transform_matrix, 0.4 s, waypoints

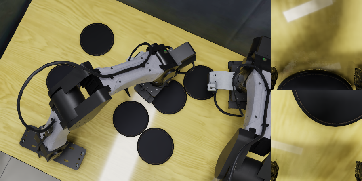R 379 -211 52, 2 -1 -100, 94 35 2, 94. L 307 16 15, 0 0 -100, 94 -33 0, 94. Camera 62 -20 1059, 19 8 -98, 40 -92 0
right matrix: -0.348 0.937 0.020 0.379 0.937 0.348 -0.007 -0.211 -0.013 0.016 -1.000 0.052; gripper: 0.094
left matrix: 0.330 0.944 -0.003 0.307 0.944 -0.330 -0.004 0.016 -0.005 -0.001 -1.000 0.015; gripper: 0.094

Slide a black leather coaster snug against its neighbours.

right matrix: -0.350 0.937 0.021 0.379 0.937 0.350 -0.005 -0.211 -0.012 0.017 -1.000 0.052
left matrix: 0.431 0.903 -0.004 0.297 0.903 -0.431 -0.003 0.002 -0.005 -0.002 -1.000 0.017
